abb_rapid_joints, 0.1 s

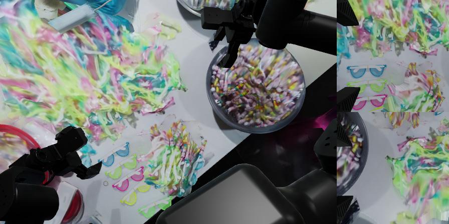R joints -27 -68 38 -117 -20 66 58, 390 -319 188, 0 24 -97, 87 -49 -12, 88. L joints -18 61 -38 -124 -5 43 -65, 347 185 167, 5 -36 -93, -100 0 -5, 106. Camera 178 8 1090, 15 -9 -98, -53 -85 0
T_ROB_R: MoveAbsJ [-27.0,-67.7,37.8,-116.7,-19.7,66.0,57.9], vmax, fine, tool0;
T_ROB_R: g_MoveTo 87.9;
T_ROB_L: MoveAbsJ [-17.9,60.8,-38.2,-124.1,-4.8,43.3,-65.0], vmax, fine, tool0;
T_ROB_L: g_MoveTo 105.9;

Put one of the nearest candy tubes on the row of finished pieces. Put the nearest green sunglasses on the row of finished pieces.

T_ROB_R: MoveAbsJ [-5.7,-81.6,23.7,-126.7,-38.2,59.9,41.7], vmax, fine, tool0;
T_ROB_R: g_MoveTo 73.4;
T_ROB_L: MoveAbsJ [-18.2,63.6,-44.9,-131.2,-9.6,43.2,-68.9], vmax, fine, tool0;
T_ROB_L: g_MoveTo 99.1;
